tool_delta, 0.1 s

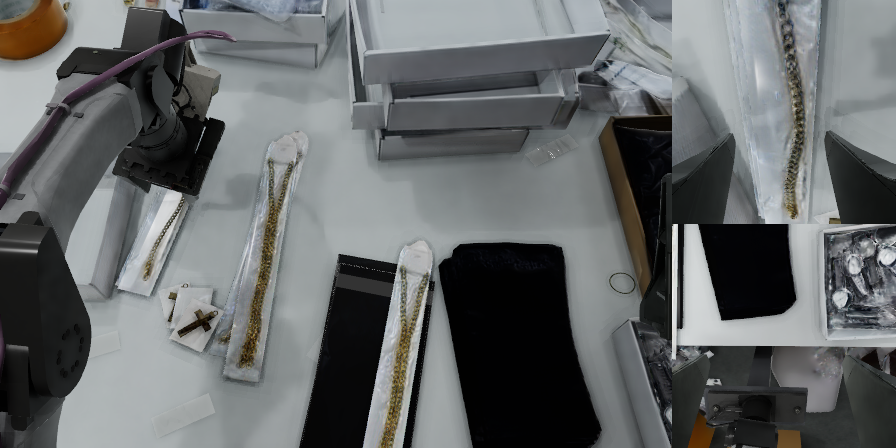R 265 400 148, 2 89 45, 100 -1 -4, 87. L -214 668 409, -4 96 28, 96 11 -26, 58. Camera 703, 0 88 47, 100 0 0

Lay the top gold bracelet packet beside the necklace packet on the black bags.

R500500500 L490501513500496500501
